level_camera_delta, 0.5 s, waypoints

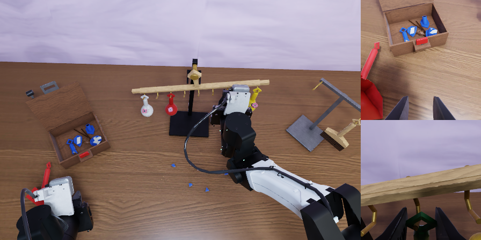R 151 624 423, 5 12 99, 100 0 -5, 25. L -250 662 139, -18 62 76, 98 1 22, 25. Camera 849, 2 88 47, 100 -2 0

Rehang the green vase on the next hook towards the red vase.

R492488476500499500493 L500500500500500500501
